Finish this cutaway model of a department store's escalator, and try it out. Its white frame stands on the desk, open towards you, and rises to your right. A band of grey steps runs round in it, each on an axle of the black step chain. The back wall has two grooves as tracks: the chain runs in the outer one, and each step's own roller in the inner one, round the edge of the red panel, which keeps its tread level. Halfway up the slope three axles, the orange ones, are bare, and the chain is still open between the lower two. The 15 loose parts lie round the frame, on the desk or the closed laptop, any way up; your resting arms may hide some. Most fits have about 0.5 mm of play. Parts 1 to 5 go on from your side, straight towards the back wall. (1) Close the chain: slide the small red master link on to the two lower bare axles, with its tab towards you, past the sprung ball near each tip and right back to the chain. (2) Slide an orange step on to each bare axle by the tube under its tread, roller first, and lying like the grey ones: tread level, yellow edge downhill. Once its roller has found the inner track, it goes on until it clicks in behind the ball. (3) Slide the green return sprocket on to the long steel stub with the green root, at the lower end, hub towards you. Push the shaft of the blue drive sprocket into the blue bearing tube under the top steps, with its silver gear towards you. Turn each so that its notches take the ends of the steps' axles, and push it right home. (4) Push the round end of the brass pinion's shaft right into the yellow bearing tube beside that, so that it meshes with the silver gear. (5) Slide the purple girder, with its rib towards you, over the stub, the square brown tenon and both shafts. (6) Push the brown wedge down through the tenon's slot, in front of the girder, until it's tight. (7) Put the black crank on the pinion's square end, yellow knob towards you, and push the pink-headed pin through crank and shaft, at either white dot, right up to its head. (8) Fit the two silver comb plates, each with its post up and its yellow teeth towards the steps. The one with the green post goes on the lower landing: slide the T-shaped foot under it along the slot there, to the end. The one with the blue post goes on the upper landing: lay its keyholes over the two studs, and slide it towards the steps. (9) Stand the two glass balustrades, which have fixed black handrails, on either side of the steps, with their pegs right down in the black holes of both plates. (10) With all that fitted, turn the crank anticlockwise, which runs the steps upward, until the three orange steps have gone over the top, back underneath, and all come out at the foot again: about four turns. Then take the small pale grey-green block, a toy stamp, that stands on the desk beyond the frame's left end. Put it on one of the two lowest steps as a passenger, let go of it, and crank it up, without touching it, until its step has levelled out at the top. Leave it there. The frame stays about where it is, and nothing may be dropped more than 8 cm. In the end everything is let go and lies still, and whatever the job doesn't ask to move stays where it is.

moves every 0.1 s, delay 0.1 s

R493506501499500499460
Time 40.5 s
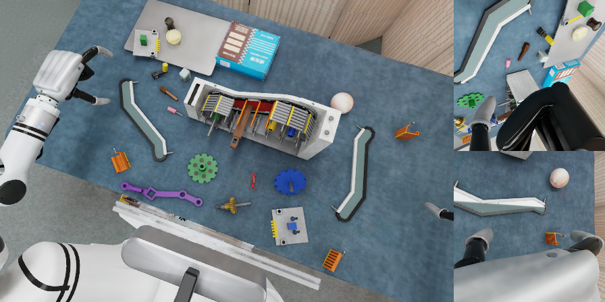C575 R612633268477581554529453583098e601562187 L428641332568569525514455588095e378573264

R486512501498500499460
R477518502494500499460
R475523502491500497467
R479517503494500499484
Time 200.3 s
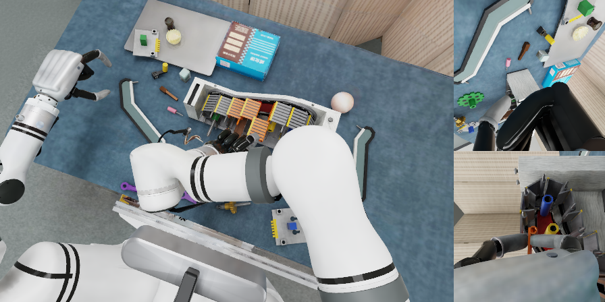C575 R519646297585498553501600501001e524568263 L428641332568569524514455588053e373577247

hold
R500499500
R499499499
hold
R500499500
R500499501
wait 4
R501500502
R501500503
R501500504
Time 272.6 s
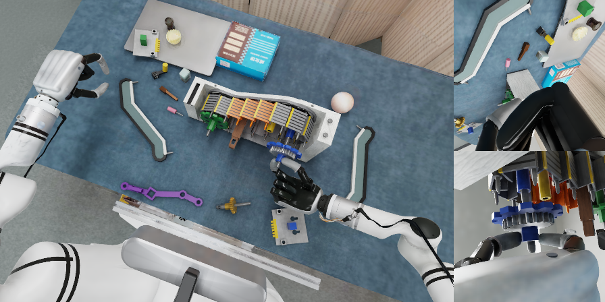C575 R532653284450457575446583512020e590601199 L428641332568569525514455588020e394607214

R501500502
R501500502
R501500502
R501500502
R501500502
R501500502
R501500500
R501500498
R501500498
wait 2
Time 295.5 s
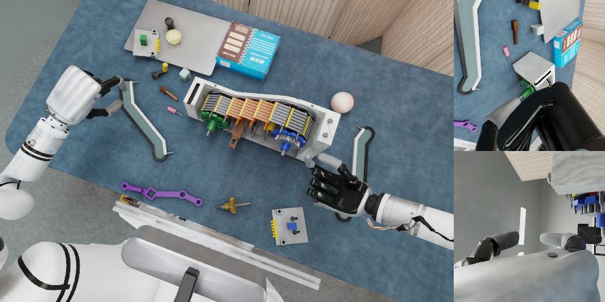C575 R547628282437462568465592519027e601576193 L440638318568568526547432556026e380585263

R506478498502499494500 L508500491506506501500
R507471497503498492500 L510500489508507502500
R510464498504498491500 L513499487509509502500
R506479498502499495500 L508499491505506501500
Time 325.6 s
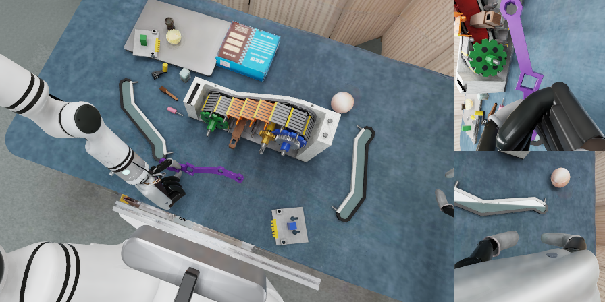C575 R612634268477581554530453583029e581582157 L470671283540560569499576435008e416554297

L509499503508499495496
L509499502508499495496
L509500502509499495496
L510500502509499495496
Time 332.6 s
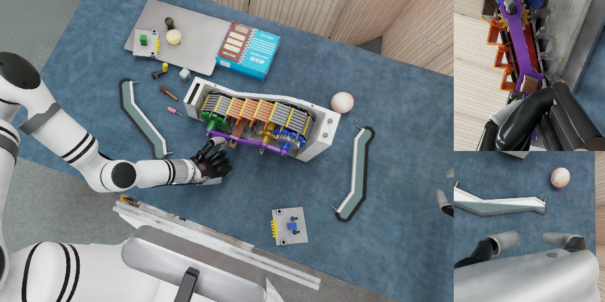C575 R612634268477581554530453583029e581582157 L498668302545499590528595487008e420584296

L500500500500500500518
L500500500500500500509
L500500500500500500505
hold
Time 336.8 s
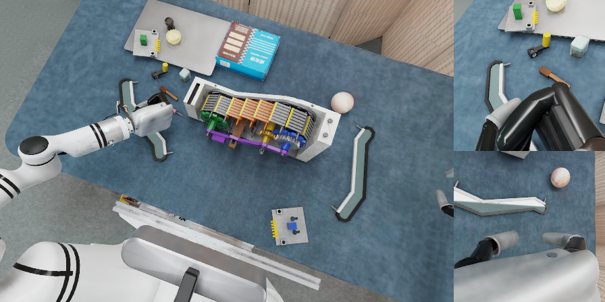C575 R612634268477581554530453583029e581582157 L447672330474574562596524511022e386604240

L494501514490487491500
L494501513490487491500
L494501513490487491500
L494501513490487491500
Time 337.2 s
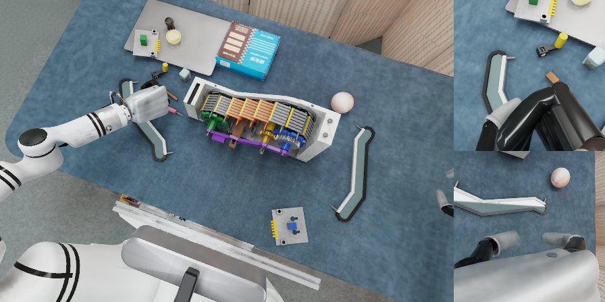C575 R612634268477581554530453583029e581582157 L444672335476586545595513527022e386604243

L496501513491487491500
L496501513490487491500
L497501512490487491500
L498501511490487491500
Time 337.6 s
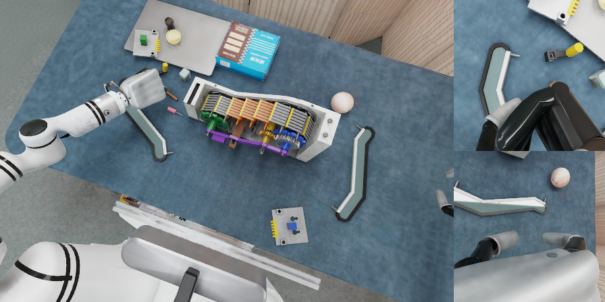C575 R612634268477581554530453583029e581582157 L443672341482594529590504544022e386603248

L501503509490487491500
L502502510490487491500
L505502508490487491500
L506502508490487491500
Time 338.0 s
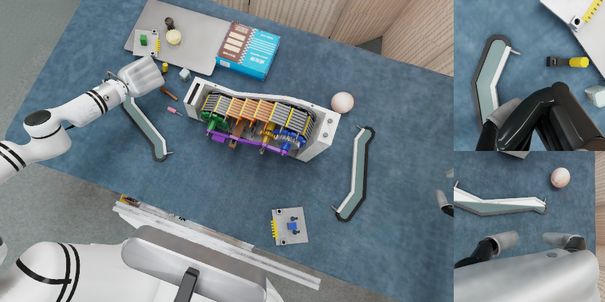C575 R612634268477581554530453583029e581582157 L443673344492599512580499560022e386602253

L509502506490489492500
L509502505492491493500
L506502504494492495500
L506503502494492495500
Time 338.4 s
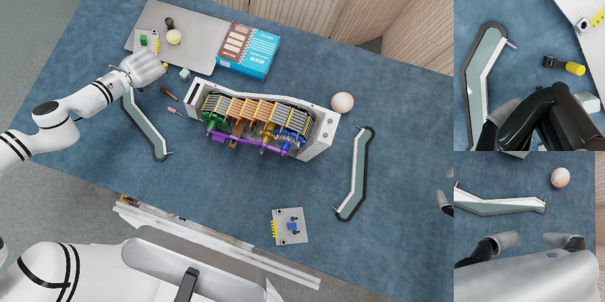C575 R612634268477581554530453583029e581582157 L446674347502600500570499571022e388601258

L508503502494493494500
L509503502494493494500
L506504502495494496500
L503503500497497498500
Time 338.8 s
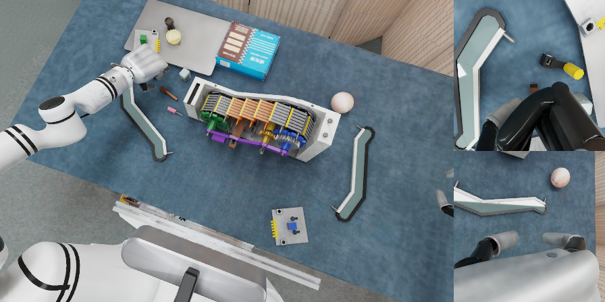C575 R612634268477581554530453583029e581582157 L448674348509599494563499578022e389601261

L502502499
L501501499
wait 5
L504509500498498498500
L507517501496496496500
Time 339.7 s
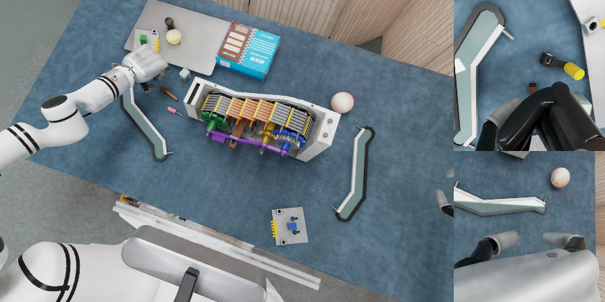C575 R612634268477581554530453583029e581582157 L448676348511599492561500579022e390602261

L507513500497497497500
L506509500499500498500
L504511499
L503511499500502500500
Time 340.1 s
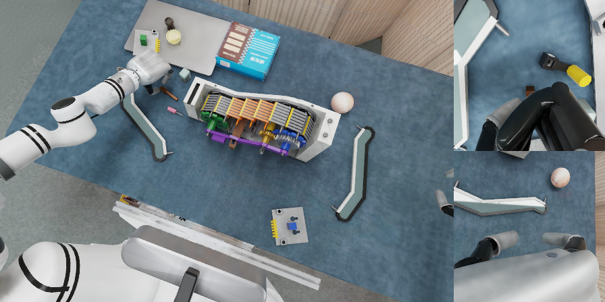C575 R612634268477581554530453583029e581582157 L450682348514598489559500580022e393605262

L503506499
L501505500
L502506499
L502507499
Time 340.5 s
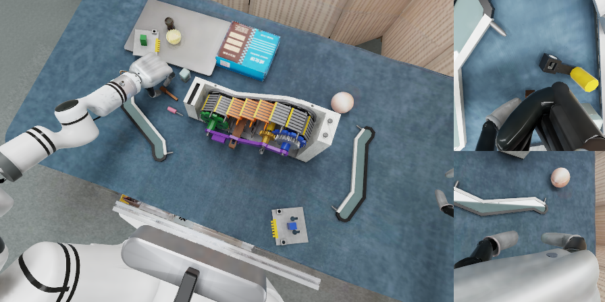C575 R612634268477581554530453583029e581582157 L450684348514598489561500580022e395607261

L502505499500500500494
L501503500500500500494
L501503500501500500491
L501503500501500500493
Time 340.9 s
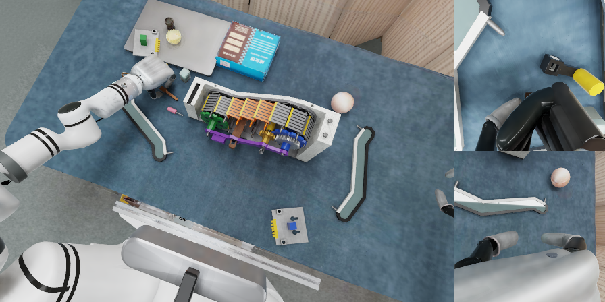C575 R612634268477581554530453583029e581582157 L451686348514598489561500580018e396608261

L501503499
L500502500
L500501500500500500486
L500501500500500500486
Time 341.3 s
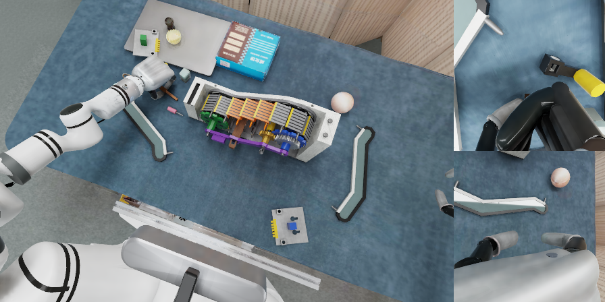C575 R612634268477581554530453583029e581582157 L451687347514598489560500580012e397609260

L500501500500500500491
L500500500500500500492
L500500500500500500492
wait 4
L500491500
L500481500
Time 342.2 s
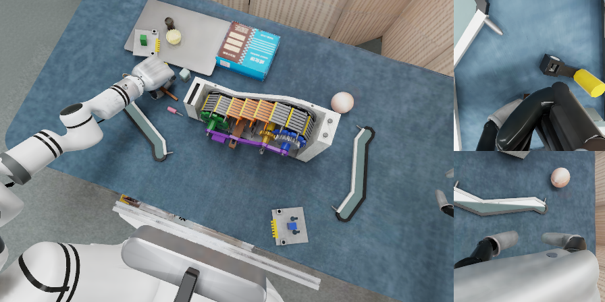C575 R612634268477581554530453583029e581582157 L451686347514598489560500580012e396609261

L500485501
L498496500
hold
hold
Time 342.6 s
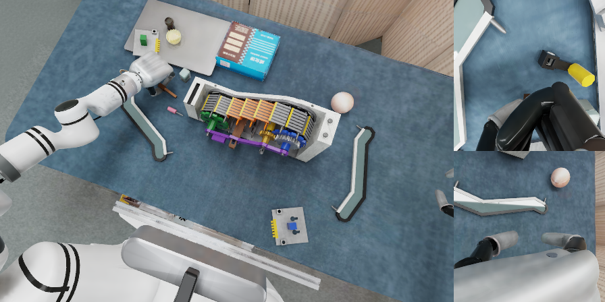C575 R612634268477581554530453583029e581582157 L451682348514598489560500580012e393604262

hold
L504481498
L507463497
L512453495501501501492
L514451493
L517450492501501501492
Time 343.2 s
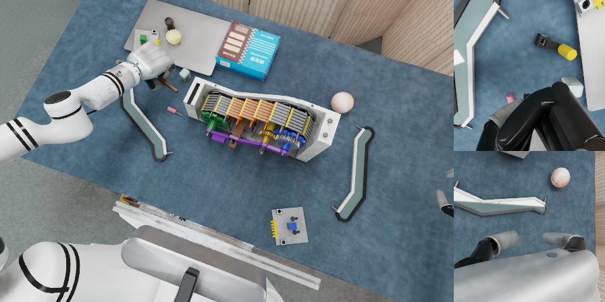C575 R612634268477581554530453583029e581582157 L456665345514598490561500579012e388596266

L516450493e494474514
L517450493503501500492e497476513
L519449492504501500492
L521452491508505503492
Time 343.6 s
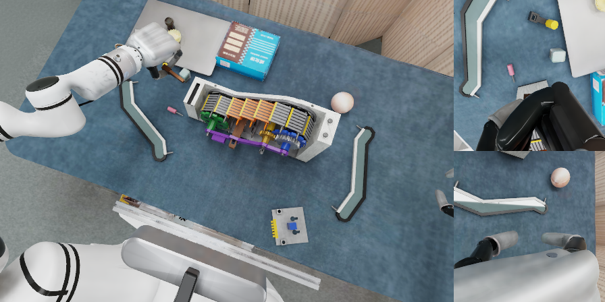C575 R612634268477581554530453583029e581582157 L464644342513599492562498578012e386586271

L524454491511507503492
L524463491514508503492
L522470492516509504492
L522478490516510503492
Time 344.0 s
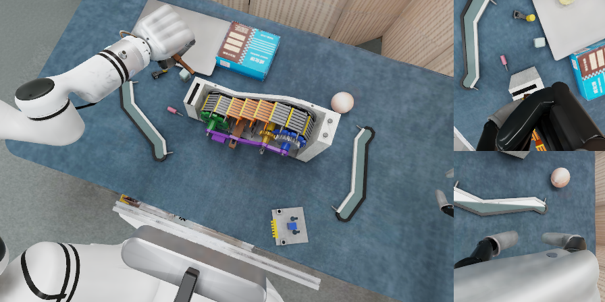C575 R612634268477581554530453583029e581582157 L473629339507599510571488569012e388583275

L521482490516510503492e505520495
L519486489515510503492
L519488488515510503492
L519491487516510503492
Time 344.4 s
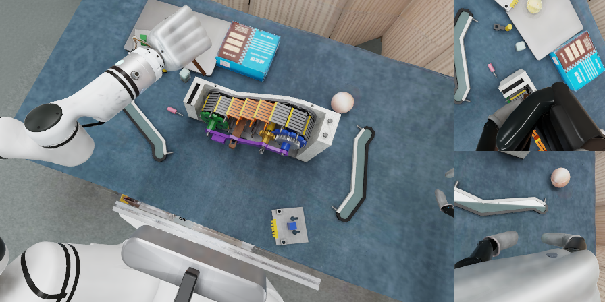C575 R612634268477581554530453583029e581582157 L481622335504595531581479554012e390590273

L520492487515510503492
L519493486515510503492
L518494485516510503492
L517497484515510503492
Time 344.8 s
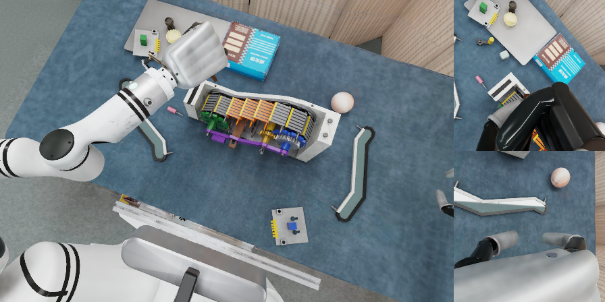C575 R612634268477581554530453583029e581582157 L489619330505586552589473536012e391598268

L517498484515510503492
L516499484516510504492
L516499483516510504492
L516500482516510504492e506525462
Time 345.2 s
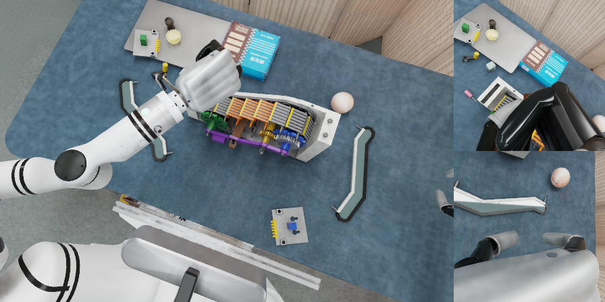C575 R612634268477581554530453583029e581582157 L496618323509572568595473517012e392606258

L516501481516510503492e513532447
L515502481515509503492
L513503482519509506492
L514504479518510504492e551534419
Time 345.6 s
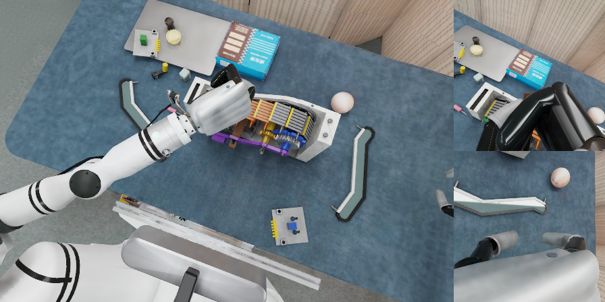C575 R612634268477581554530453583029e581582157 L503620315516560579597476499012e395612247

L513500478521511505492e560546395
L511509479522509507492e564551385
L512519476525510510492e562546394
L513524470527512510492e560541403
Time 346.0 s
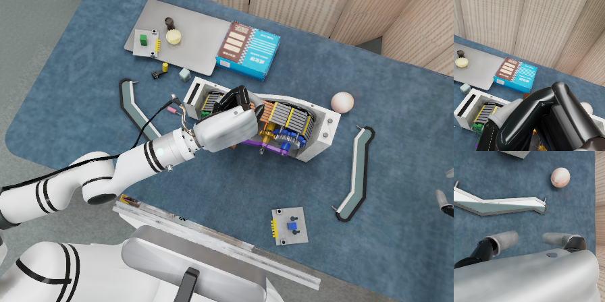C575 R612634268477581554530453583030e581582157 L507619309524544587596479484012e394611249

L513524466526514509492e556537412
L506525471519512506492e553535416
L500525479514509503492e551535416
L498521487508506502492e548536413
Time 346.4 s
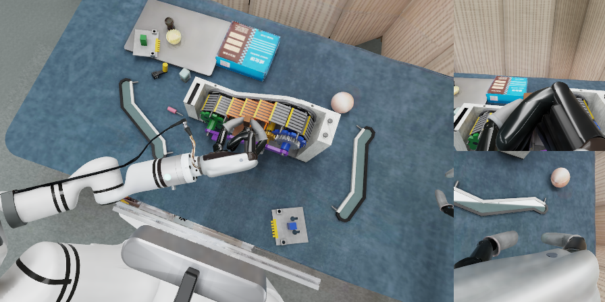C575 R612634268477581554530453583030e581582157 L511630298535520592594498465012e395612250

L493518495503503500492e546536412
L489520500e543536412
L488523501e541535415
L493512500501501500492e538533419
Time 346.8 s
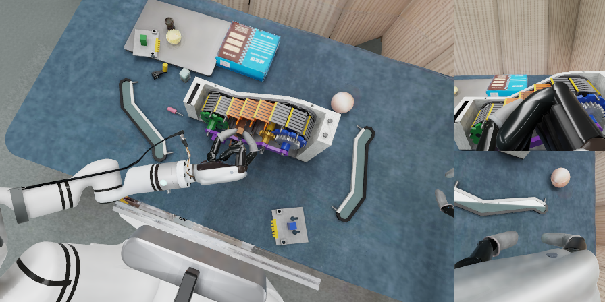C575 R612634268477581554530453583030e581582157 L507638297537518591593500463012e396612251

L495510500e535532423
L496510500e534532426
L496511501e532531429
L497508500e530529432
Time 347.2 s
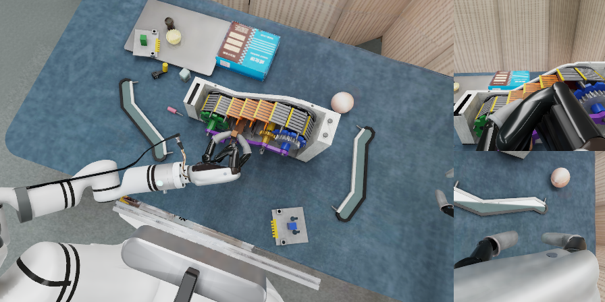C575 R612634268477581554530453583030e581582157 L504643297537517591593500462012e397613251

L498505500e527527434
L501504501e526527438
L502505502e526527442
L502505503e525526445
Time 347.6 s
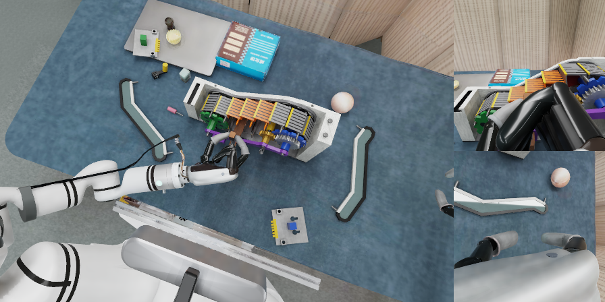C575 R612634268477581554530453583030e581582157 L504645298538518591592500462012e398614252

L502505504e523525448
L502503502e521523450
Le518522449
Le517521448
